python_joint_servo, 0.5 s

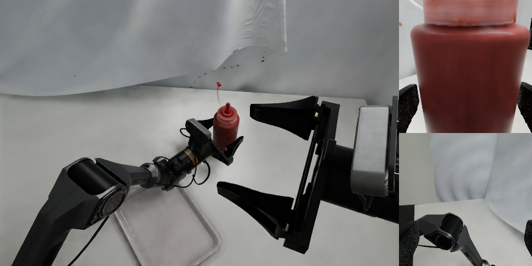R joints 10 61 -68 77 65 -78, 195 -66 484, 29 95 -10, 95 -29 8, 98. L joints -31 147 -84 12 -54 -9, 525 -53 90, 76 -64 -5, -64 -76 1, 92. Camera 14 -36 743, 60 7 -80, 12 -99 0
right.servo_j([0.180, 1.061, -1.184, 1.349, 1.132, -1.355])
right.gripper.move(0.098)
left.servo_j([-0.538, 2.565, -1.471, 0.210, -0.936, -0.153])
left.gripper.move(0.092)

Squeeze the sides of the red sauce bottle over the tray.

right.gripper.move(0.100)
left.servo_j([-0.547, 2.568, -1.457, 0.222, -0.938, -0.146])
left.gripper.move(0.100)
